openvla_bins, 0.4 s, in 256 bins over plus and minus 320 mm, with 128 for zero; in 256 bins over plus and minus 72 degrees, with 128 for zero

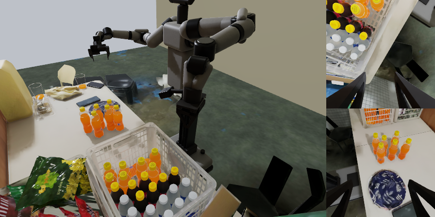R -415 -332 1229, 28 90 -33, -94 19 -28, 89. L 90 44 630, 0 82 57, 47 -50 73, 45. Base. Camera 772, 0 -83 -56

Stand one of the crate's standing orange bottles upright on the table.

128 128 128 128 128 128 252 128 128 128 128 128 128 127 135 124 128
